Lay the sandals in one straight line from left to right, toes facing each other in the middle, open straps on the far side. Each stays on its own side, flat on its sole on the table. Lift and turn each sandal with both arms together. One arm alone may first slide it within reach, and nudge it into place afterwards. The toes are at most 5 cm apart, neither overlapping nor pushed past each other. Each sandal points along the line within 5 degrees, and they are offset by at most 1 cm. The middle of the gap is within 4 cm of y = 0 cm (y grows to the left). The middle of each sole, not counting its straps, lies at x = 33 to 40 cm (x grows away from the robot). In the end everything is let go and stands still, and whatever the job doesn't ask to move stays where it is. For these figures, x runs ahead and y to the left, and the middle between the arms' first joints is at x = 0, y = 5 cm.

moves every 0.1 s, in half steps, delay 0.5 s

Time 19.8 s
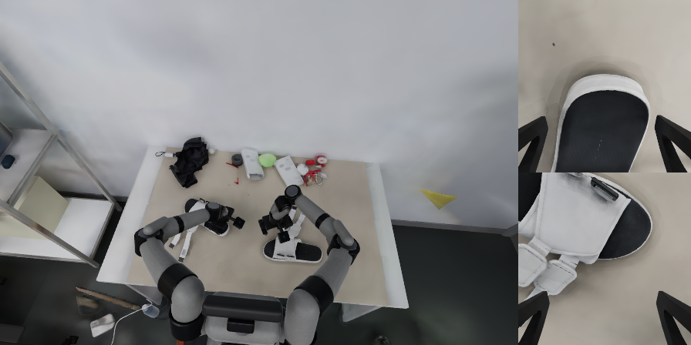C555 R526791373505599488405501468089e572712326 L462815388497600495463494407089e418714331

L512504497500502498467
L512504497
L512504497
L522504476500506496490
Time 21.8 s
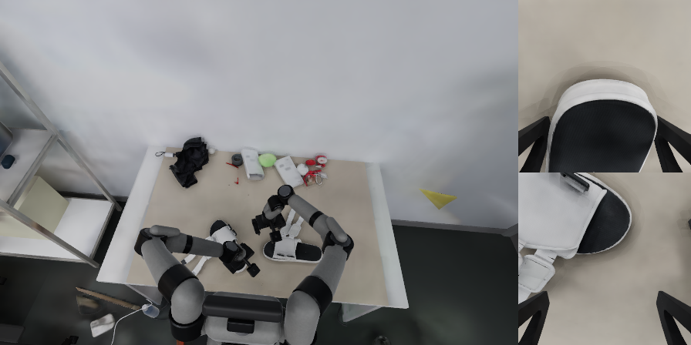C555 R513792374504599486404500472089e564712330 L487817341495600496428494431083e421714331

R402522502498506500500 L512504473500504500490
R416518505498506500500 L505504484504502502490
R432516504498504500500 L504504482508502503490
R466512503 L504504482
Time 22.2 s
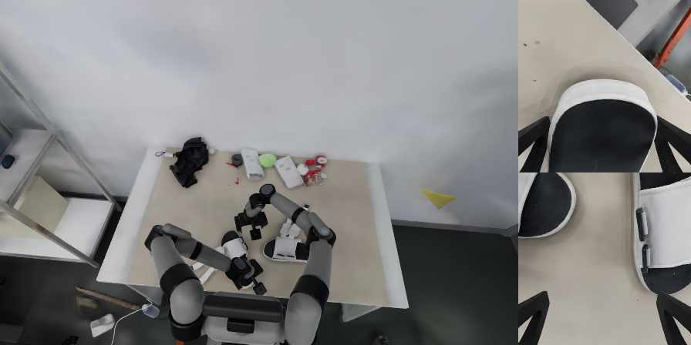C555 R494794376504599485403501478089e552715335 L495817327495600497419494441083e427717334

R490506501 L505504484
R502504504 L503502484
R502504504 L503502484
R502504504 L503504486
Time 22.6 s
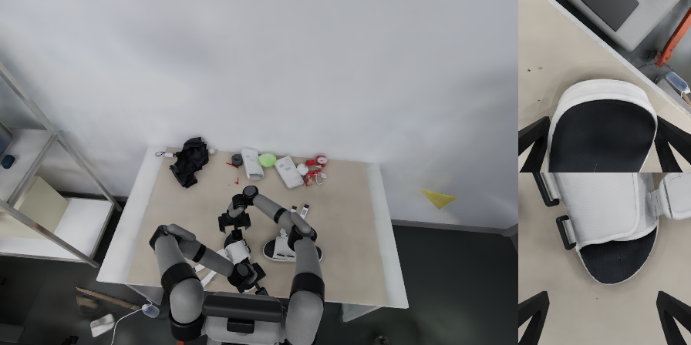C555 R478797376503598482402500481089e540719337 L496817325493600502419495441083e429719335

R504504504 L503504486
R500500504 L503504486
L503502484
L503502484
L503504486
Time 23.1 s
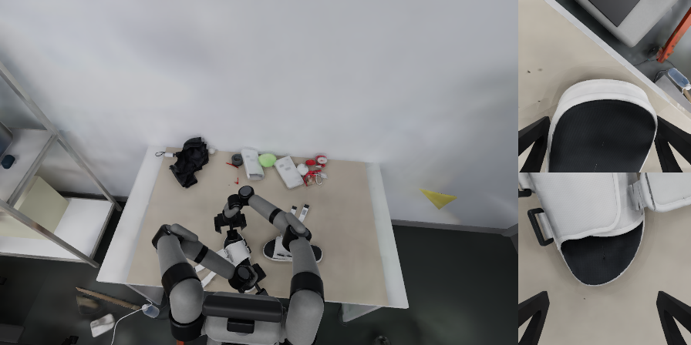C555 R476798376503598482402500481089e537720338 L496817325492600503419496441083e431719336

R502518502500502502500 L503504486
R504536504 L503502484
R506560501500504500500 L503502484
R500572498 L503504486
R494560495 L503504486
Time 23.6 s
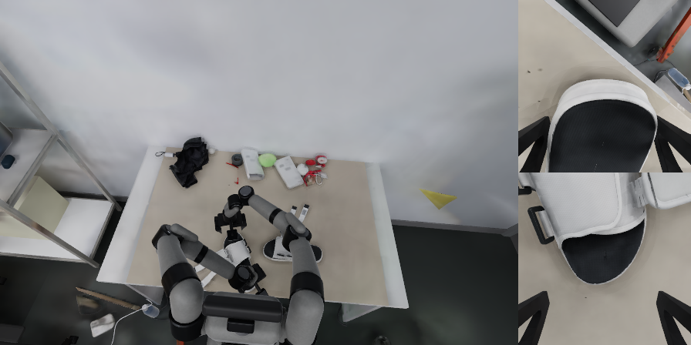C555 R476798377503598483402500482089e537721337 L496817325492600503419496441083e431719336

R493546493 L503504486
R489532493 L503502484
R489526493 L503502484
R491518485 L503504486
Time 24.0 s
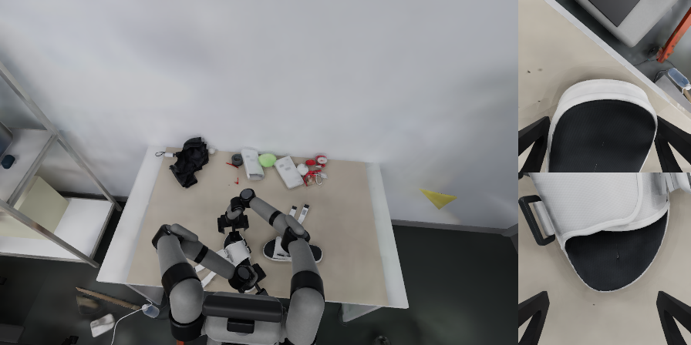C555 R479810379504599485401502485089e535725337 L496817325492600503419496441083e431719336

R490512481 L503504486
R494506478 L503502486
R498504480 L503502484
R503502486 L503504486
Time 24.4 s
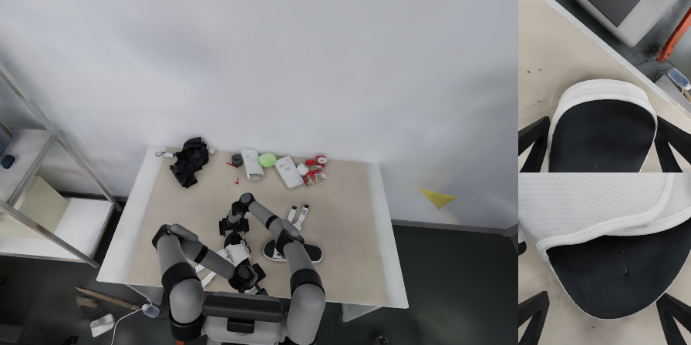C555 R479817379504599484401502485089e532729336 L496817325492600503419496441083e431719336

R503500490 L503504486
R501500492498500502489 L503502486
R499500494498500500489 L501502488
R500500496498500500493 L499504488
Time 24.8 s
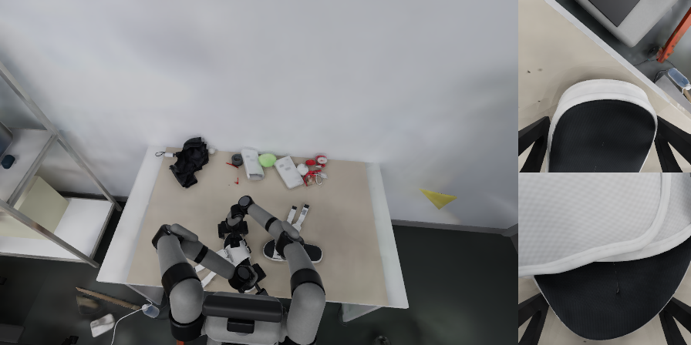C555 R478818376503599484401500484089e533731336 L496817325492600503419496441083e431719336

R498498496498500500493 L499504490
R498498496498500500493 L499502490
L501502490
L499504490
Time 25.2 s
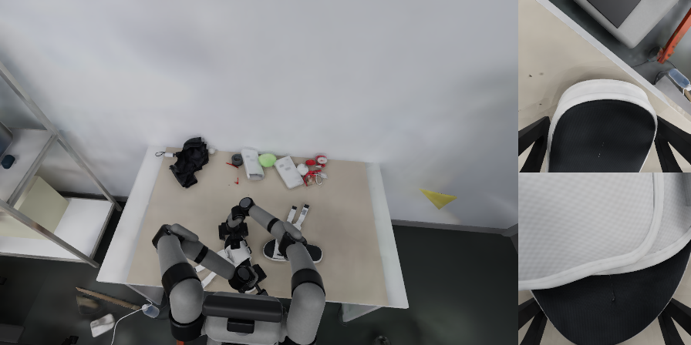C555 R478818375503599484401500484086e535731336 L496817325493600503419496442083e431719336

L499502490
L499502490
L499502492
L499504492
L499502490
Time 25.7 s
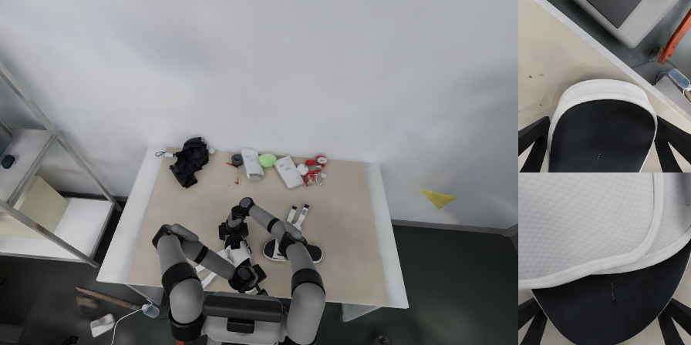C555 R479818374503599483401500484086e535731336 L496817324493600503419496442083e431719336

L499502492
R503476494 L494478504500500500490
R505452488 L491452517502500502490
R510440497502510502490 L478442530508510503490
R518442502504520500490 L467444537510520503490
R522470502502526498504 L465466537510524501490
R518492500500524498500 L463486537508524503490
R512502497498516498490 L471496537508516503490
